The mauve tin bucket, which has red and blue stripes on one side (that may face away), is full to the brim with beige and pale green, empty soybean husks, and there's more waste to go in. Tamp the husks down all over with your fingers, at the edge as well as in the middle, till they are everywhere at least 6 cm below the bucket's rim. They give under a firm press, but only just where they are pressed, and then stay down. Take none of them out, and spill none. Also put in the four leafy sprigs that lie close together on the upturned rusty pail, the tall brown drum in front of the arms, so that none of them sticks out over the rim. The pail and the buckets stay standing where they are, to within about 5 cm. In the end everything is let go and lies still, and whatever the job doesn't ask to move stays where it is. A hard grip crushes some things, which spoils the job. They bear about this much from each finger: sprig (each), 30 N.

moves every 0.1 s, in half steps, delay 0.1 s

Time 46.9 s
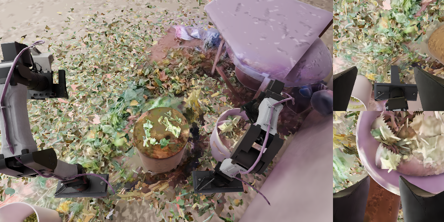C560 R595702367514593534534528410043 L391654360495586551600501507087

R504548517496576509500
R505546515496576509500
R508546512497576507500
R508546512498574506500
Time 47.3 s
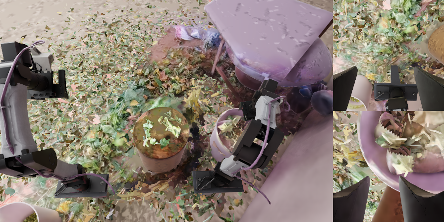C560 R594706372518594529501529404043 L391654360495586551600501507087

R509544510499572502500
R511544509499568502500
R512542507498566499500
R515540506499562497500
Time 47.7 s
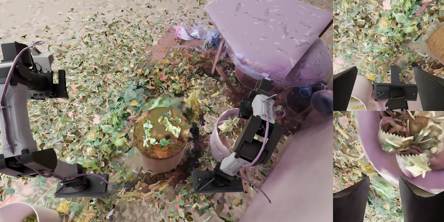C560 R595710376523594524471530409044 L391654360495586551600501507087

R514538503502560496500
R517536501502556496500
R514536497500552496500
R514534497500546496500
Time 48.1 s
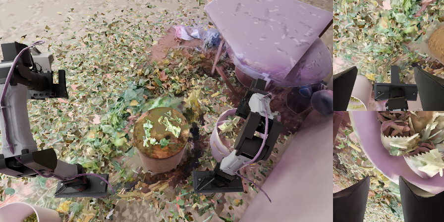C560 R596712379528594520449532420044 L391654360495586551600501507087

R513532495500542494500
R514530493499536493500
R513530490497530492500
R512528488497524492500
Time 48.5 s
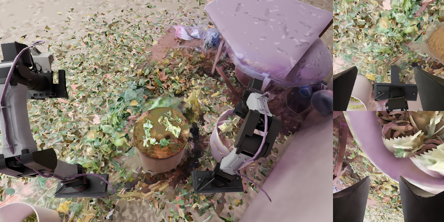C560 R597714381531594518436534431044 L391654360495586551600501507087

R510524487496520494500
R507522483494514493500
R507522483494510493500
R505522483492506492500
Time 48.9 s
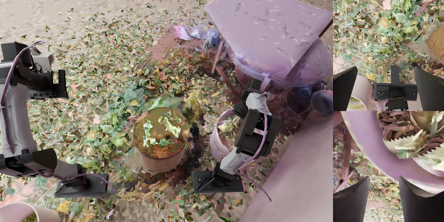C560 R597714381532593517432535435044 L391654360495586551600501507087

R505522483492504492500
R505516487493504495500
R505510493
R503504497
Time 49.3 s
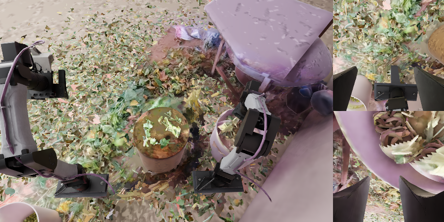C560 R598717379534593514432535436044 L391654360495586551600501507087

hold
hold
hold
hold
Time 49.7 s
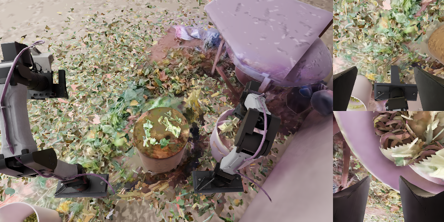C560 R598717379535593513432535436044 L391654360495586551600501507087

R488530504502496505463
R478558506503494508463
R475556498500494511481
R473554497500494515500
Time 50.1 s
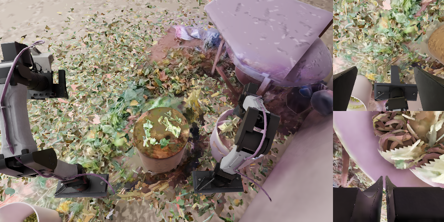C560 R597724379534593514432535435003 L391654360495586551600501507087

R476550505507494516500
R480552502505494515500
R483548495499494513500
R501532498501496509500
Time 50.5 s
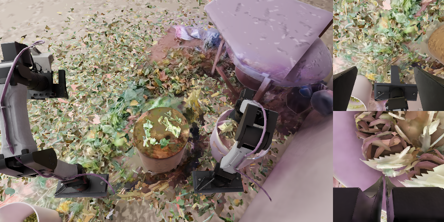C560 R595732380530594517432533435003 L391654360495586551600501507087

R516524502500496504500
R532512496502500501500
R545502490502506496500
R552492489503510493500
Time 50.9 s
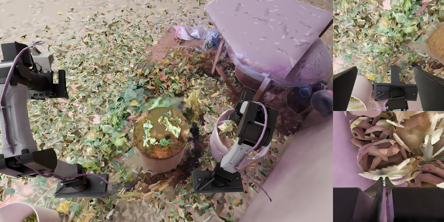C560 R598735380530594518431534436003 L391654360495586551600501507087

R556490484502512490500
R547490485500510489500
R550494484498510488500
R553494483499510487500
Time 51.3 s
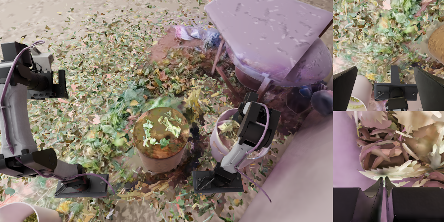C560 R602735380532593518429537439003 L391654360495586551600501507087

R555496482500512485500
R550498479497510486500
R547502476495512487500
R547504476495512487500
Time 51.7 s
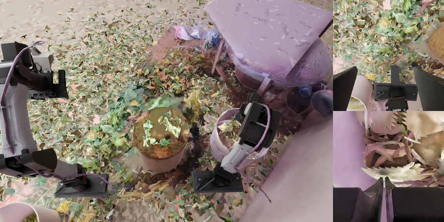C560 R605734380535591520429540442003 L391654360495586551600501507087

R547508476495512487500
R547510474495514487500
R546514473495514487500
R537514472491512490500
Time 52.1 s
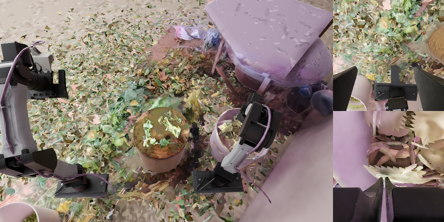C560 R609733381540589522429545445003 L391654360495586551600501507087

R532516470490510494500
R529516471490510494500
R527516472492508494500
R524516473491508496500
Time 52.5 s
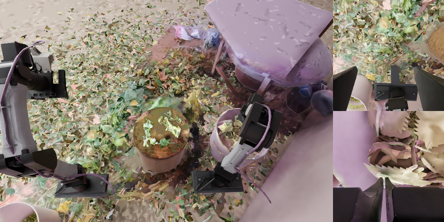C560 R610733381541589521429546446003 L391654360495586551600501507087

R522516472491508496500
R522514472491508496500
R522514472491508496500
R529520460486508498500
R537526448481506499500
R536536439478504502500
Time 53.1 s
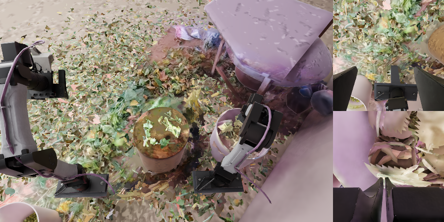C560 R611734380541589521429546447003 L391654360495586551600501507087

R531544435473502502500
R517560433468500504500
R506576427463500506500
R499590419460500507500
